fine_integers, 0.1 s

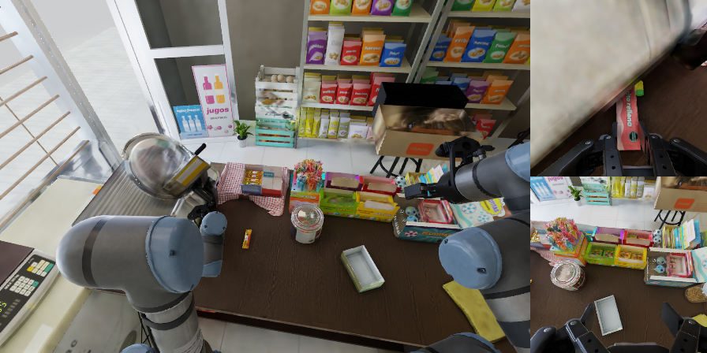R 371 -393 425, 49 3 -87, 0 -100 -3, 88. L 483 287 26, 38 33 -87, 66 -75 0, 31. Camera -68 0 957, 69 4 -72, 3 -100 -2
37107,-39314,42466,-30107,53,-7962,8759,48285,28680,2557,-26917,-10071,-7210,3096

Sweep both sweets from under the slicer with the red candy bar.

37107,-39314,42468,-30107,53,-7962,8760,49205,27258,2569,-29038,-5283,-7771,0
